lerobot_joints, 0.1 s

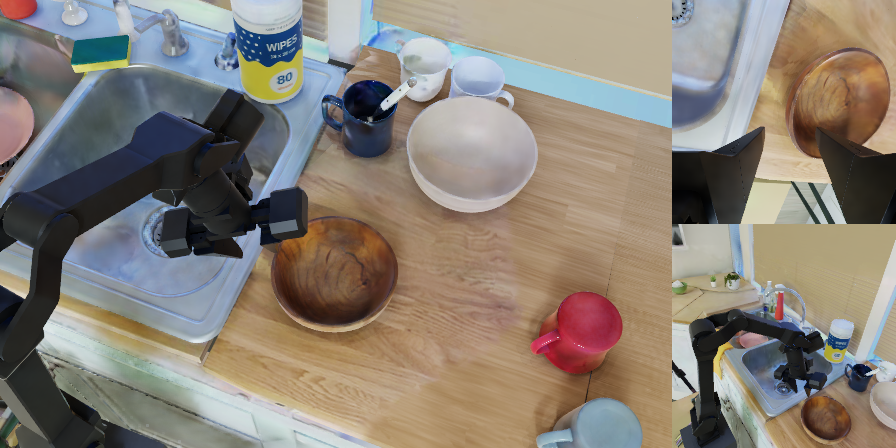R joints -8 99 70 -53 14 -31, 326 -89 105, 10 -27 -96, 35 -89 29, 47. Camera -33 -339 898, 47 18 -86, 36 -93 0
{"j1.pos": -7.9, "j2.pos": 98.8, "j3.pos": 69.6, "j4.pos": -52.9, "j5.pos": 14.5, "j6.pos": -30.5, "grip.pos": 54}

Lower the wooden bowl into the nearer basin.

{"j1.pos": -8.2, "j2.pos": 99.8, "j3.pos": 69.4, "j4.pos": -52.4, "j5.pos": 14.5, "j6.pos": -28.3, "grip.pos": 53}
